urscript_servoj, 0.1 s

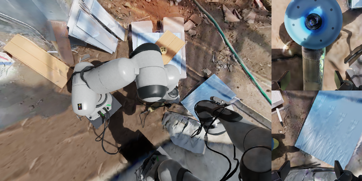R joints -20 29 24 -145 21 186 -44, 499 -258 220, 24 16 -96, 38 -92 -6, 89. L joints -40 50 0 -130 12 180 -44, 352 -12 76, 2 -1 -100, -15 -99 0, 90. Camera 63 17 1199, 17 17 -97, 72 -69 0
servoj([-0.3559, 0.5076, 0.4237, -2.5275, 0.3698, 3.2395, -0.7623]) # right
rq_move(1) # right
servoj([-0.6914, 0.8653, 0.0044, -2.2662, 0.2162, 3.1329, -0.7599]) # left
rq_move(0) # left

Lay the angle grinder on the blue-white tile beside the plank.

servoj([-0.7058, 1.0055, 0.0156, -2.1507, 0.2107, 3.1611, -0.7653]) # left
rq_move(1) # left
